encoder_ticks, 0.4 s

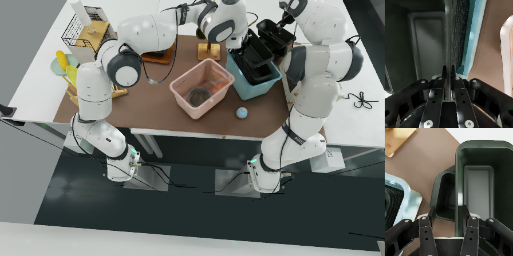R joints 9 23 -20 -87 26 120 -62, 734 -427 217, 25 25 -94, 71 -70 0, 47. L joints -33 28 -31 -78 18 128 88, 494 -218 268, 25 -35 -90, -46 78 -43, 8. Camera -272 -10 951, 41 3 -91, 8 -100 1
2153,2304,1824,1060,2345,3417,1340,47,1675,2367,1693,1163,2251,3507,3049,8

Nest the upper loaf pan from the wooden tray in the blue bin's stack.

2152,2317,1822,1073,2347,3411,1341,48,1642,2458,1686,1310,2254,3450,3111,0
